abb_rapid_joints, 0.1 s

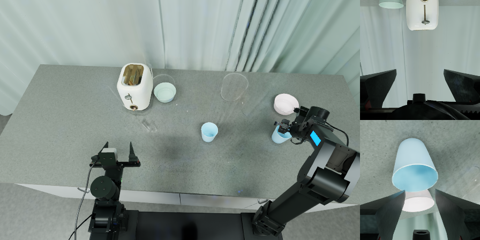R joints -31 102 62 -20 -11 -4, 375 -437 126, 48 -8 -87, 36 93 11, 42. L joints 1 1 0 -2 -1 1, 246 261 249, 100 3 -9, -3 100 2, 83. Camera -28 20 923, 49 3 -87, 2 -100 -2
T_ROB_R: MoveAbsJ [-30.6,102.4,61.8,-19.6,-11.1,-4.0], vmax, fine, tool0;
T_ROB_R: g_MoveTo 42.2;
T_ROB_L: MoveAbsJ [0.5,1.4,0.2,-1.8,-1.3,0.9], vmax, fine, tool0;
T_ROB_L: g_MoveTo 83.2;

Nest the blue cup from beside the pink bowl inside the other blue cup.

T_ROB_R: MoveAbsJ [-32.5,104.0,62.7,-18.4,-11.1,-3.3], vmax, fine, tool0;
T_ROB_R: g_MoveTo 43.0;
